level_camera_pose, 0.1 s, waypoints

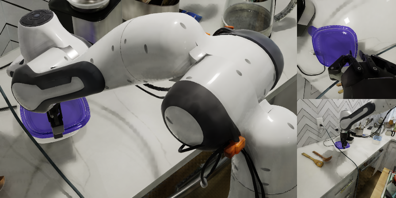R -227 985 827, 1 100 0, 33 -1 -94, 34. Camera 1053, 0 73 68, 100 0 0
R443746457501600500533499406034

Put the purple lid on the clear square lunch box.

R443746457501600499532499405034
